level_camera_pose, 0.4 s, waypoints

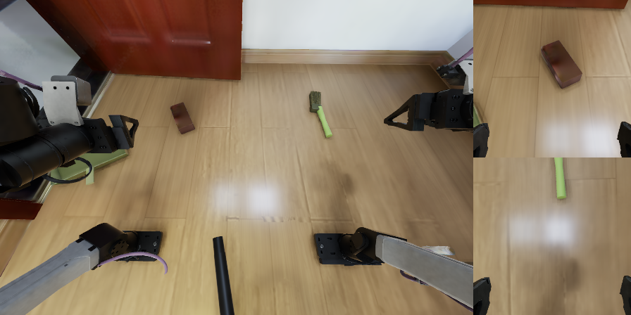R 401 261 212, -1 89 46, 100 2 -2, 90. L -291 268 212, 0 58 82, 100 1 0, 90. Camera 567, 0 91 42, 100 0 0
R600565303499589546600502498090 L427567303500558582600501500090

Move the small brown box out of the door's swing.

L427572310496564577600500505090
